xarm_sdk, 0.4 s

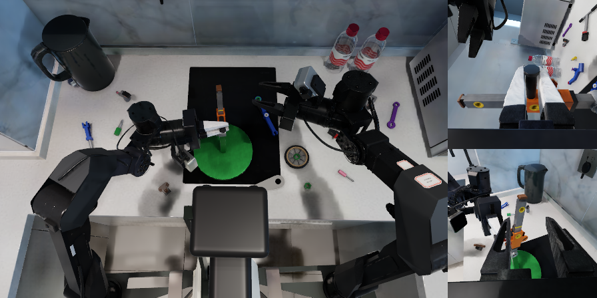R 388 -108 361, 40 91 -10, 91 -41 -2, 35. L 360 -20 264, 9 -100 2, -16 -4 -99, 9. Camera 74 -20 929, 32 0 -95, -4 -100 -1
right.set_servo_cartesian([388.4, -108.4, 361.4, -166.4, -83.9, 52.3])
right.set_gripper_position(295)
left.set_servo_cartesian([359.9, -20.3, 263.8, -88.6, -9.5, -175.2])
left.set_gripper_position(73)

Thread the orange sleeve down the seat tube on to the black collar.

right.set_servo_cartesian([379.3, -95.5, 349.1, -138.0, -80.0, 25.9])
right.set_gripper_position(226)
left.set_servo_cartesian([359.2, -21.0, 262.9, -88.6, -9.5, -175.2])
left.set_gripper_position(203)
